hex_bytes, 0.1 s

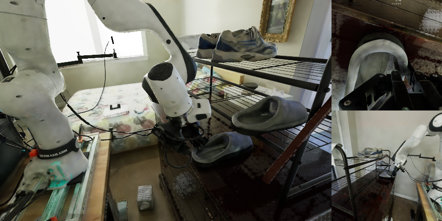R 95 390 497, 34 91 24, -59 0 81, 16. Camera 427, -3 42 91, 100 7 0

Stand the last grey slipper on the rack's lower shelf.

8E08557477EC823802FFF
